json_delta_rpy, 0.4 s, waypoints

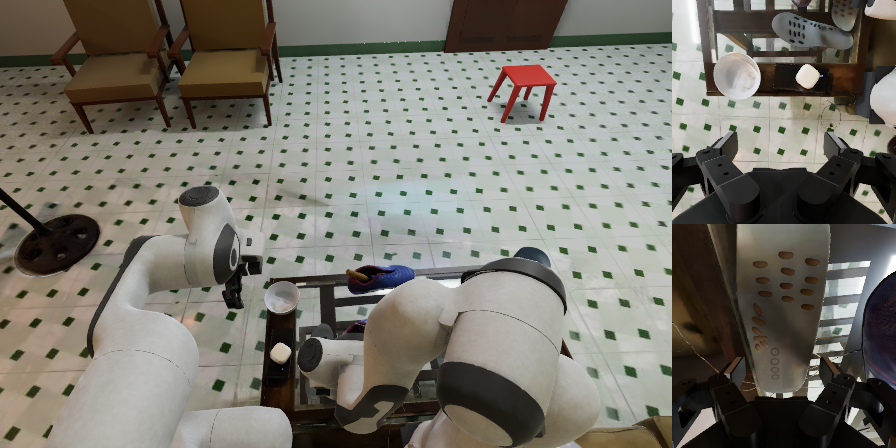R 163 -70 43, 5 -42 -90, 100 -5 8, 74. L 332 237 304, 0 0 -100, -100 0 0, 85. Camera -118 11 1061, 65 -2 -76, -6 -100 -2

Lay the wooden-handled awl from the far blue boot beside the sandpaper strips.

{"right": {"position": {"x": 24.9, "y": 0.7, "z": 76.6}, "rotation": {"roll": 5.3, "pitch": 0.6, "yaw": 0.6}}}
